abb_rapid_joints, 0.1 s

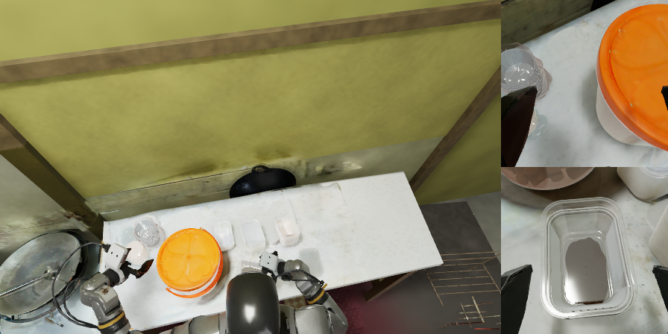R joints -8 -28 22 -34 -1 49 52, 218 -23 80, 25 72 -65, 94 -35 -2, 82. L joints 20 82 63 6 -32 53 -83, 229 346 277, 70 -42 -57, -48 -87 5, 82. Camera -100 7 1187, 57 -2 -82, -7 -100 -2
T_ROB_R: MoveAbsJ [-8.3,-28.0,21.6,-33.6,-0.8,48.9,52.1], vmax, fine, tool0;
T_ROB_R: g_MoveTo 81.8;
T_ROB_L: MoveAbsJ [20.1,81.9,63.1,6.2,-32.0,52.6,-83.5], vmax, fine, tool0;
T_ROB_L: g_MoveTo 81.8;

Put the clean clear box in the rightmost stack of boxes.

T_ROB_R: MoveAbsJ [-8.6,-27.8,21.7,-33.9,-0.7,48.7,52.2], vmax, fine, tool0;
